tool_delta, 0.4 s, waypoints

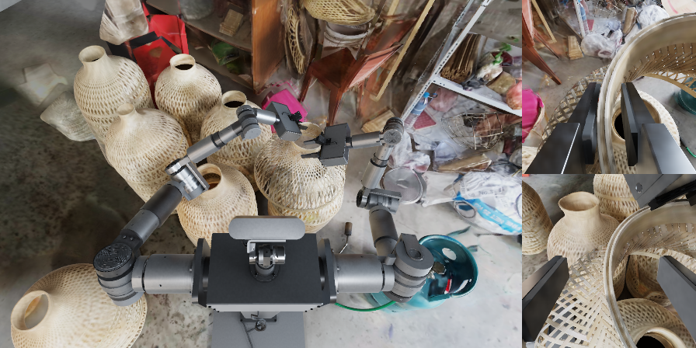R 191 874 599, -82 54 19, 23 1 97, 55. L 193 888 723, 77 57 29, 34 1 -94, 12. Camera 1736, 2 87 49, 100 -2 0

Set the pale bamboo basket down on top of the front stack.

R495500526500497500499 L500500500500500500488
